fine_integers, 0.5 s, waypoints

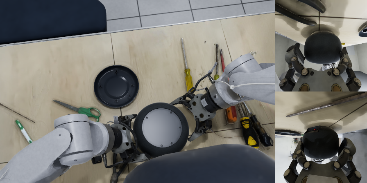R 323 -103 54, -22 64 -74, -94 -34 -1, 118. L 296 23 65, 5 -62 -78, 100 8 0, 118. Camera 176 47 856, 31 -4 -95, -14 -99 0
32271,-10271,5377,-21263,14786,8156,11771,29590,2257,6548,17465,19019,-6114,11804

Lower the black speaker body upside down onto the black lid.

32677,-11578,6283,-21266,14777,8131,12060,29401,3711,7450,17465,19019,-6114,12060
